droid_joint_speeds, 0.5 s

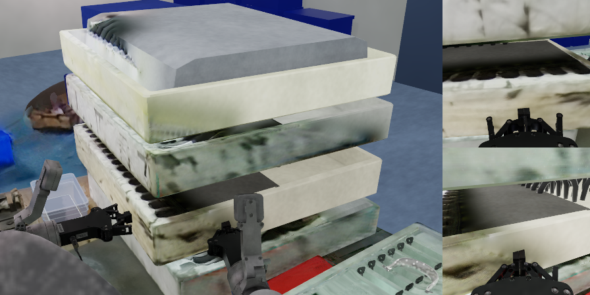R joints 18 12 -24 -69 18 -8 25, 588 -12 183, 74 68 0, 68 -74 0, 0. L joints 2 11 -2 -86 -12 -5 -35, 526 168 181, 85 -52 -1, -52 -85 1, 0. Camera -90 -397 703, 79 46 -42, 51 -86 1

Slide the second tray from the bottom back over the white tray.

[0.01, 0.00, 0.00, 0.02, 0.00, -0.01, 0.03, 1.00, 0.02, 0.01, -0.01, 0.00, 0.00, 0.00, 0.00, 1.00]
